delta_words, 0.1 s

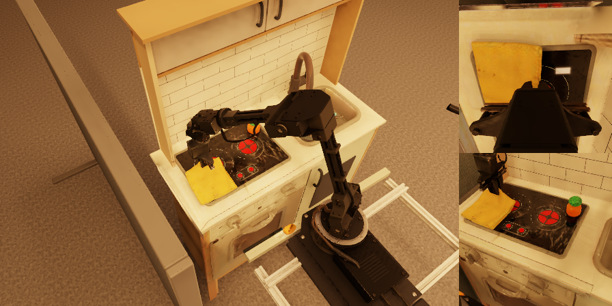R -66 744 542, -2 100 2, -52 -2 85, 9. Camera 853, 0 79 61, 100 0 0

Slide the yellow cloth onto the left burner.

R right 3 down 8 away 31 cw 1 tipright 1 close 9
